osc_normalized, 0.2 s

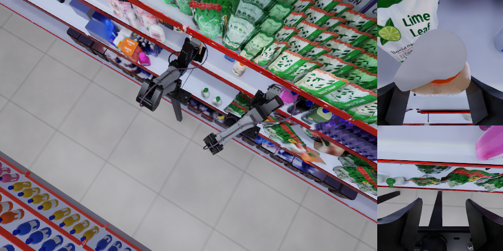R 129 -253 441, 70 -2 -71, -2 -100 1, 64. L 275 209 411, 93 -6 -37, -6 -100 0, 77. Camera -335 -48 1588, 15 8 -99, 46 -89 0

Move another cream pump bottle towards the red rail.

[0.000, 0.000, 0.000, 0.000, 0.000, 0.000, -0.48, 0.075, -0.324, -0.022, -0.007, -0.015, -0.071, -0.44]
